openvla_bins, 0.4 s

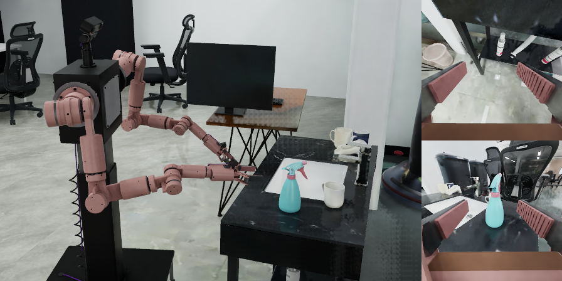R 179 122 1848, 97 5 25, 22 33 -92, 81. L 116 117 2577, 73 66 17, -8 34 -94, 81. Base. Camera 902, 0 -94 -34

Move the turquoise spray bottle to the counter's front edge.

161 134 132 128 128 129 252 128 128 128 128 128 128 255 128 128 128
